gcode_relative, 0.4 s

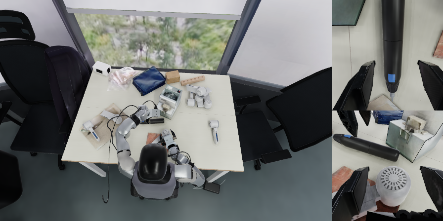R 276 -41 84, 90 36 -26, 40 -90 16, 66. L 370 77 78, 14 -13 -98, -98 -13 -13, 52. Camera -177 -44 1176, 49 1 -87, 6 -100 2

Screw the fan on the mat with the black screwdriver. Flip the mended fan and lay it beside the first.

T1 G91 G1 X7.6 Y-2.1 Z-10.2 A-4.0 B7.1 C11.1 S66.4
T2 G91 G1 X8.6 Y-4.3 Z-44.6 A0.0 B0.0 C0.0 S52.1
